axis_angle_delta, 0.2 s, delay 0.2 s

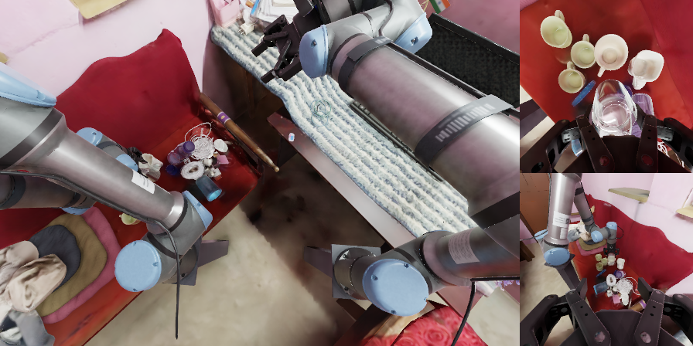R 484 39 669, -28 81 -52, 95 32 -1, 81. L 337 555 216, 0 0 -100, 97 26 0, 68. Camera 89 -6 1074, 29 5 -95, 7 -100 -3

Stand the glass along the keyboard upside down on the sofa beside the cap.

right position: 0.0 0.0 0.0; rotation: -0.70 -0.50 -0.51 0.1; gripper: 8.2
left position: 0.5 0.8 -10.5; gripper: 2.7
